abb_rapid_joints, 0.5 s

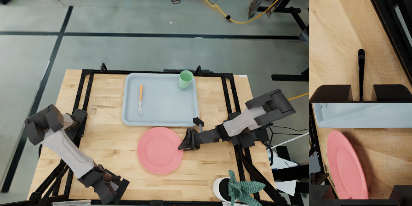R joints 5 100 16 46 15 102, -112 -127 33, 0 80 -60, -1 -60 -80, 33. L joints -34 110 64 -32 -6 -22, -257 243 15, -10 -21 -97, -89 46 -1, 4. Camera -265 35 927, 43 -2 -90, 1 -100 2
T_ROB_R: MoveAbsJ [5.0,100.1,16.0,45.6,14.9,102.1], vmax, fine, tool0;
T_ROB_R: g_MoveTo 32.7;
T_ROB_L: MoveAbsJ [-34.2,110.0,64.4,-31.9,-5.7,-22.0], vmax, fine, tool0;
T_ROB_L: g_MoveTo 3.7;

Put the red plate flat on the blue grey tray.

T_ROB_R: MoveAbsJ [4.7,106.7,16.2,54.7,15.4,100.5], vmax, fine, tool0;
T_ROB_R: g_MoveTo 0.0;
T_ROB_L: MoveAbsJ [-34.3,106.3,69.4,-40.6,-5.7,-22.1], vmax, fine, tool0;
T_ROB_L: g_MoveTo 0.0;
